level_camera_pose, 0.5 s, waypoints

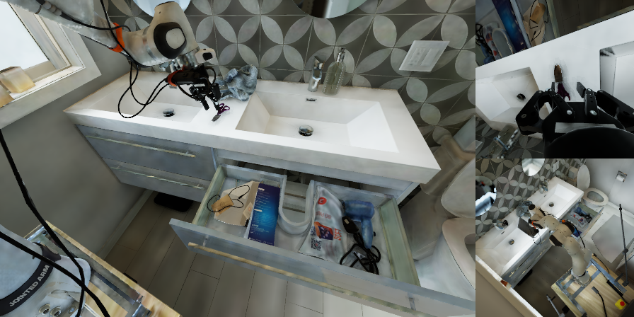R -126 406 694, 26 96 -7, -81 26 52, 59. Camera 451, -4 71 70, 100 5 0
R469601423526596493419526552059

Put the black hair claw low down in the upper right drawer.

R456592434529594518414517547063
